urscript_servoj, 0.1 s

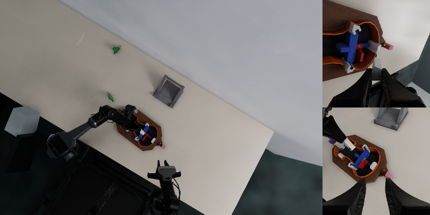R joints 8 56 -48 28 55 -27, 228 -182 245, 48 47 -75, 48 -85 -23, 29. L joints -22 105 -75 -48 62 -7, 306 23 165, -6 -66 -75, 15 -75 65, 15. Camera 399 -84 1314, 7 5 -100, 50 -86 -1
servoj([0.1347, 0.9738, -0.8359, 0.4928, 0.9635, -0.4745]) # right
rq_move(181) # right
servoj([-0.3920, 1.8405, -1.3086, -0.8413, 1.0801, -0.1189]) # left
rq_move(216) # left

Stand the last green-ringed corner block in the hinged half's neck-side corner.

servoj([0.0961, 0.9433, -0.7973, 0.5447, 0.9520, -0.4520]) # right
rq_move(179) # right
servoj([-0.4068, 1.8458, -1.3284, -0.7297, 1.0855, 0.0221]) # left
rq_move(255) # left
